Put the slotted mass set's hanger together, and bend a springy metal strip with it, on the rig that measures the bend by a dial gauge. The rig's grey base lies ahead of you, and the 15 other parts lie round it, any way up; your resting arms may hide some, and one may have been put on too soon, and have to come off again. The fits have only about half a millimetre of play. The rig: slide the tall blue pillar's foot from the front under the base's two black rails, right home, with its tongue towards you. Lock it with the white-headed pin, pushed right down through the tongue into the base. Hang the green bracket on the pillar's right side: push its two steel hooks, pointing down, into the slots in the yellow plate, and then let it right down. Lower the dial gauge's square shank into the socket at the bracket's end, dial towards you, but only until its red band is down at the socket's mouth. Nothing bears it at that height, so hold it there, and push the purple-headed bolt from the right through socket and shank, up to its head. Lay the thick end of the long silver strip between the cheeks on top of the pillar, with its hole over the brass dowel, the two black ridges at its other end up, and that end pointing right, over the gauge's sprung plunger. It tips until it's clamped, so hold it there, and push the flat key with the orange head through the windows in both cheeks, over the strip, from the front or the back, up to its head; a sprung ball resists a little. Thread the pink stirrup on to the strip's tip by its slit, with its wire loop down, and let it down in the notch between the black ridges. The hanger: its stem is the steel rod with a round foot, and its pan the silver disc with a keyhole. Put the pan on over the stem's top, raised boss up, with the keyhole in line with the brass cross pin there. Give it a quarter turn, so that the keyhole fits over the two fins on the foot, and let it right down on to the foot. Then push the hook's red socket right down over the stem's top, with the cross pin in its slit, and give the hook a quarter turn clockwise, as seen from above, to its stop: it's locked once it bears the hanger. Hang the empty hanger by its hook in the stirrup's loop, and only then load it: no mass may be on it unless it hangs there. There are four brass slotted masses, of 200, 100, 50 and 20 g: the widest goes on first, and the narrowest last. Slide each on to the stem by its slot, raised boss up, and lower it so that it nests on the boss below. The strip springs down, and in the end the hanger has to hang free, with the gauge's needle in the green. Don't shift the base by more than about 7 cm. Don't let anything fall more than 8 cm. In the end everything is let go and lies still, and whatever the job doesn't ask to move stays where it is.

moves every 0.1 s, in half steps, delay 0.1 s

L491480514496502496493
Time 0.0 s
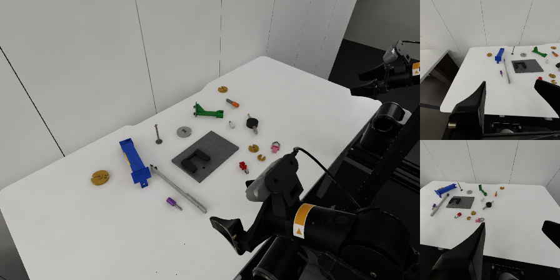C544 R610606417430551550560502580100 L509602312432548555566509574100

L483462525490506493493
L461442549485510490485
L446432568483512486487
L441440577485512487483
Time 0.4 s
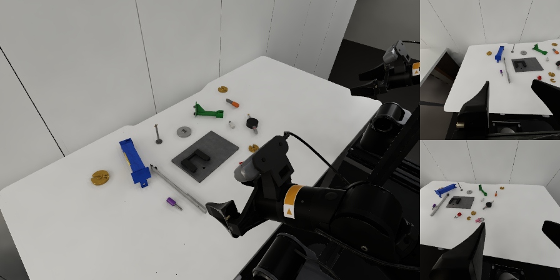C544 R610606417430551550560502580100 L504595317437557552569512571082

L442454575489512488488
L445466570490510490495
L444476568490510490488
L441484571492510491488
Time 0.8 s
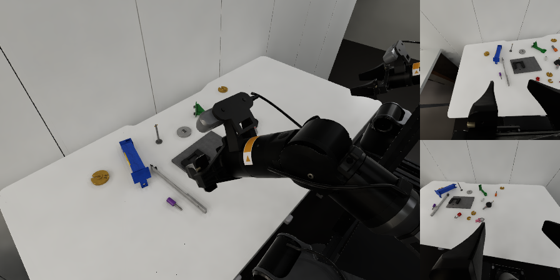C544 R610606417430551550560502580100 L494588328444566550573512567064

L439488570492510491494
L439496570495508491500
L438502568495506491500
L438508565495506491500
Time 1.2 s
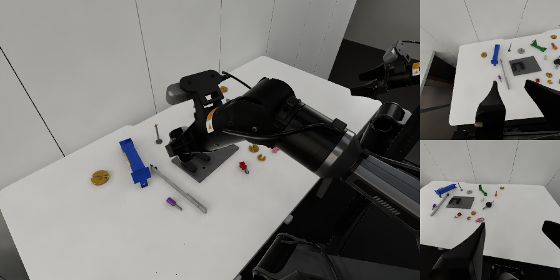C544 R610606417430551550560502580100 L485588339450572548578512562059

L438514565495506491500
L438520565495506491500
L438522562495506491500
L439530561495504491500
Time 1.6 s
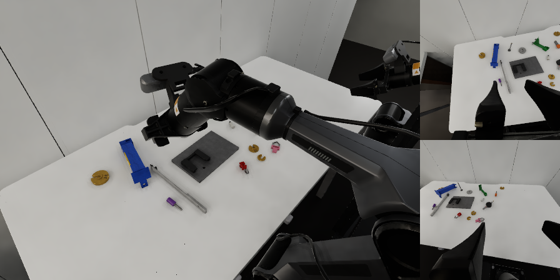C544 R610606417430551550560502580100 L475593349457578545581511558059

L441532560496504493500
L442536558496504493500
L445542558496506493500
L447546557496506493500
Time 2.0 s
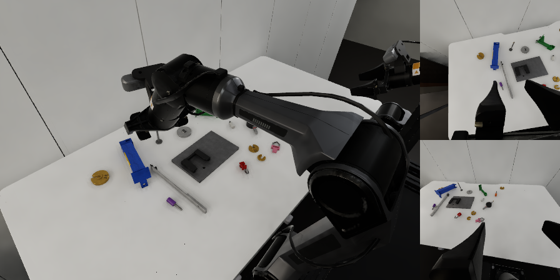C544 R610606417430551550560502580100 L466599358462582542583509556059

L448548556496504493500
L451552553496504493500
L452556551496504493500
L454556550497504494500
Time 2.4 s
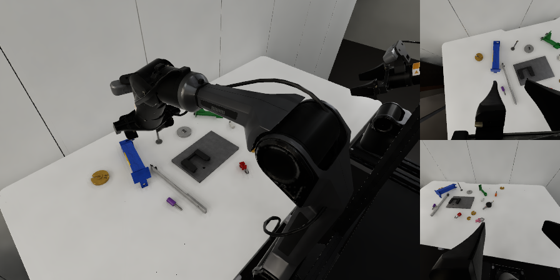C544 R610606417430551550560502580100 L457608365467586539584508553059

L457560547497504494500
L458562546499504493500
L460564545499504493500
L462568542499504493500
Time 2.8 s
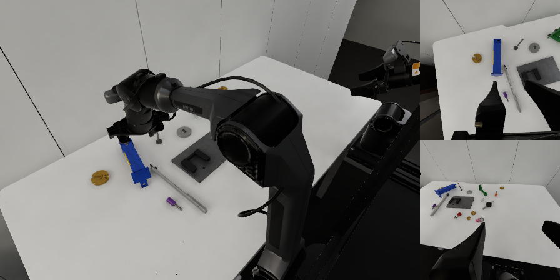C544 R610606417430551550560502580100 L451619372472589537586505551059

L464570540497504494500
L467570538497502494500
L470572535497502494500
L471576533497502494500
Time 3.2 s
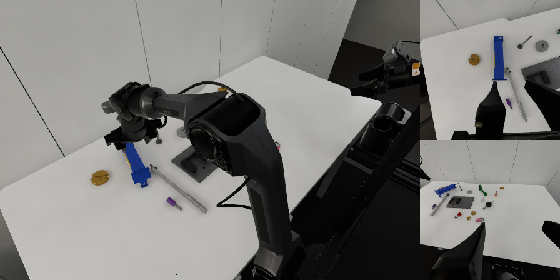C544 R610606417430551550560502580100 L445632377477591534587504549059

L473576532497504494500
L475574529497504494500
L480568525499502493500
L484560521500502494500
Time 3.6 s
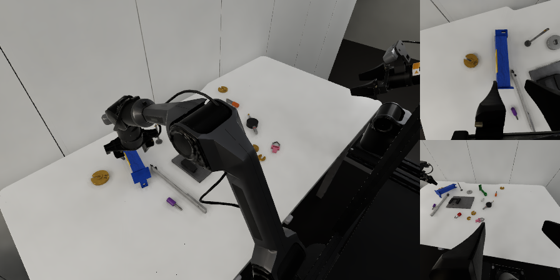C544 R610606417430551550560502580100 L442645381481593532588502547059

L488546520
L491536517
L493530515501500499500
L493526513
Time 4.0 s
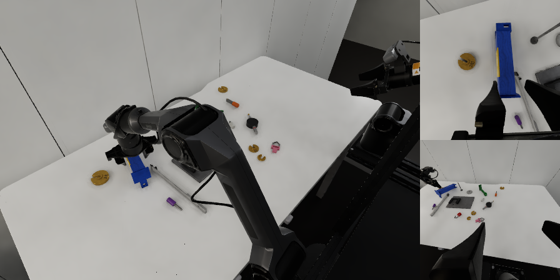C544 R610606417430551550560502580100 L440652382483594531588500547059

L494522511
L496518510
L497516511
L497516511
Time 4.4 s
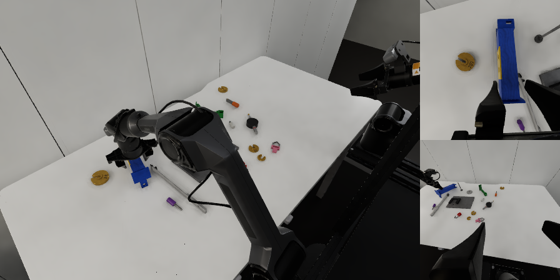C544 R610606417430551550560502580100 L440655383484594530588500547059

L496518510
L497514508
L497508508
L498502507
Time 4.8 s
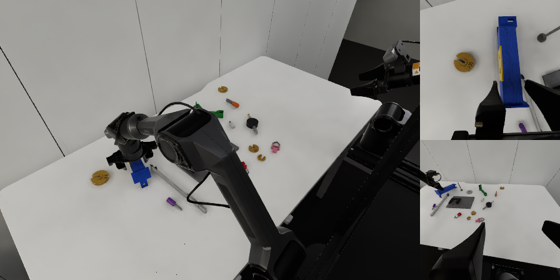C544 R610606417430551550560502580100 L439658383484594531588500547059

L498500507
L500502508
L498500507
L500500506
L501500504
hold
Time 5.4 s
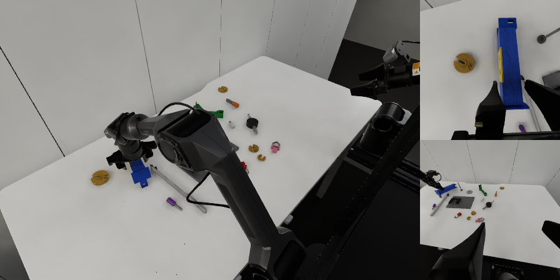C544 R610606417430551550560502580100 L439657384483593532588500547059

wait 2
L500514506
L500524508
L500530508
L498524507
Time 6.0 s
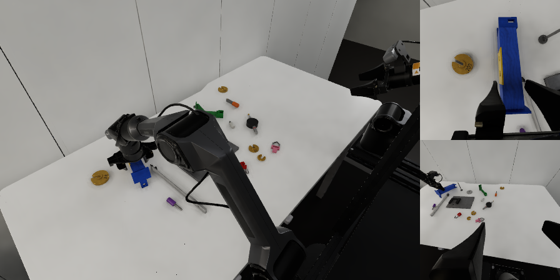C544 R610606417430551550560502580100 L439661385483593532588500547059

L497518506
L497514506
L497514506
L497512506
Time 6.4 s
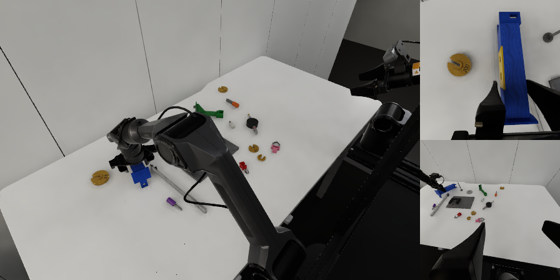C544 R610606417430551550560502580100 L439664385483593532588500547059

L499510504
L499508504
L499504504500500500491
L499502501500500500491
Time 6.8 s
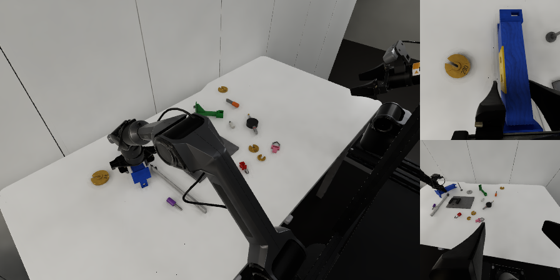C544 R610606417430551550560502580100 L438665386483593532588500547054

L500500500500500500492
L500500500500500500495
L500500500500500500493
L500500500500500500495
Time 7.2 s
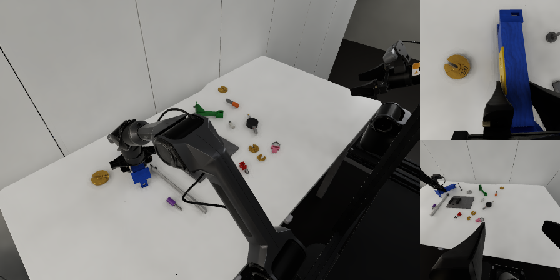C544 R610606417430551550560502580100 L438665386483593532588500547044

L500500500500500500494
hold
L500500500500500500494
L500500500500500500494
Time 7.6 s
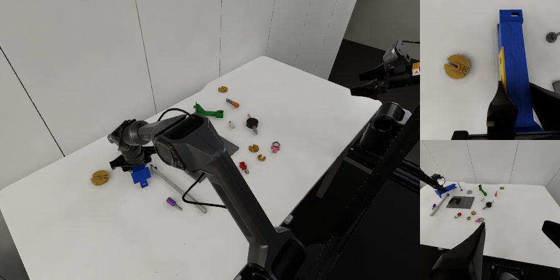C544 R610606417430551550560502580100 L438665386483593532588500547040

L500500500500500500461
L500500500500500500461
L500500500500500500461
hold
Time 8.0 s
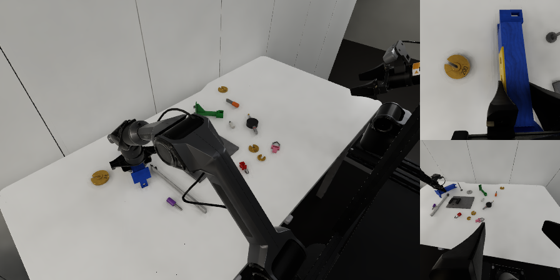C544 R610606417430551550560502580100 L438665386483593532588500547040

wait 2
L502476493
L502454487
L517432478497500500490
L532412472497502500490
L533404474499504504490
L539412468498508510490
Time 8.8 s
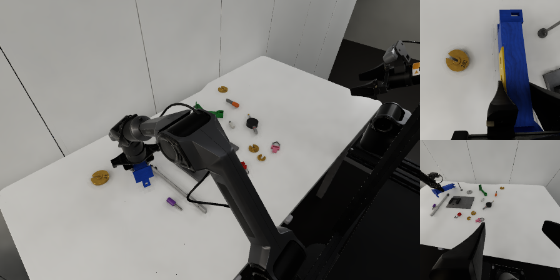C544 R610606417430551550560502580100 L443657382486595529589499546040

L550424463495514515490
L546440467497514517490
L530452485500520525490
L514458497501524535490
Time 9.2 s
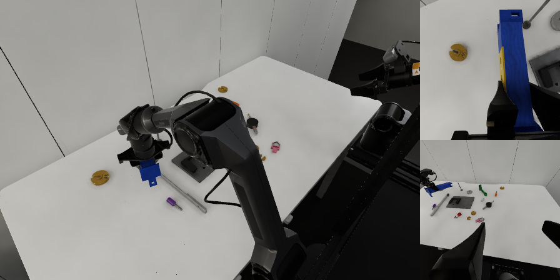C544 R610606417430551550560502580100 L452650376483595527592505539040

L507460510503530541490
L503460517505532543490
L505460523506534541490
L508458526509534541490
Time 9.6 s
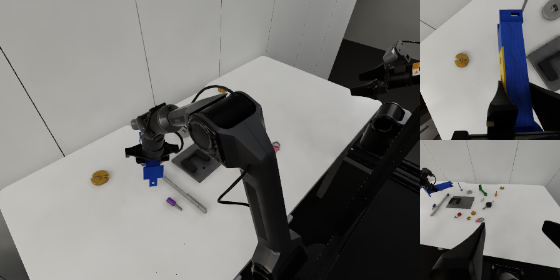C544 R610606417430551550560502580100 L455648377471591530595523521040

L512456530511536540490
L516456531512538538490
L522454534513538537490
L526452536513538537490
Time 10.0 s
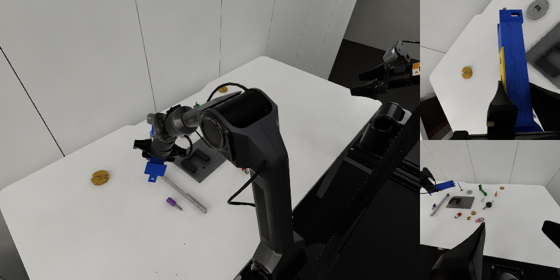C544 R610606417430551550560502580100 L459647380463584539592539502040

L533450537516538534490
L539450538516540531490
L546450539518540530490
L550450538519542529490
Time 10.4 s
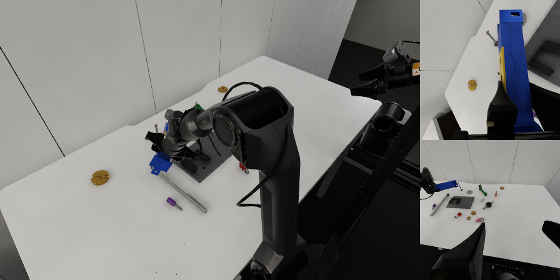C544 R610606417430551550560502580100 L466644384462577551584552484040

R486508494493490490489 L557450536521542527490
R471516487486480480489 L563450534519542526490
R461520482481474474483 L570450532522544523490
R455520477479470476487 L574452531522544520490
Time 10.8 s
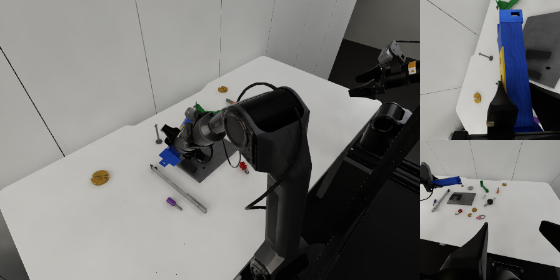C544 R606608416432560542554502584084 L476641387467570564571563469040

R455520477478468477482 L582452527524544519490
R455520477476468476488 L586454523524544516490
R454518478476470478483 L590454519524544513490
R455516479476472481488 L592456514524544513490
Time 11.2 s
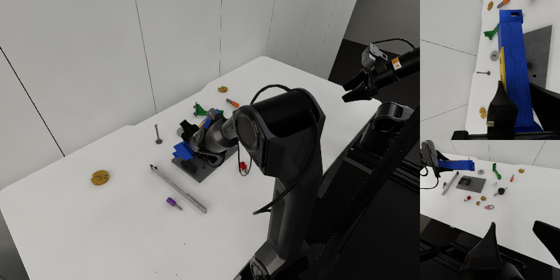C544 R600613412437575521539507592061 L490638389479562575557570457040

R466508485483480488494 L568460513520532509490
R466508485483480491490 L568464510520530506490
R466514482480478488491 L575468508518532505490
R471514484480480488495 L571470507517530503490
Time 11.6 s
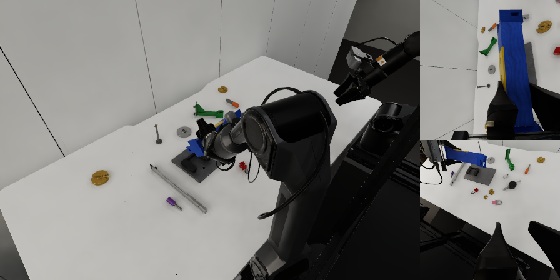C544 R594615410441581506529514595047 L501637389492558581546575452040

R471512484482480490500 L575480508514530500490
R469512485480480491500 L579490510514530497490
R468514484479480490500 L583496509511532495490
R469516482479480490500 L586510509507532493490
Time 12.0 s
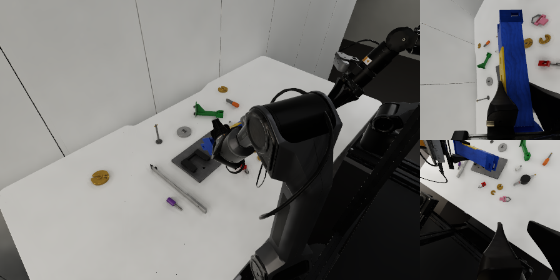C544 R590618407447584491519522596046 L513637390505554584537577448040

R469516482478482491500 L586520506504530490490
R468518481478482491500 L588526504503528489490
R476510484483486494500 L561512505503520492490
R476512484482486495500 L561512503502520490490
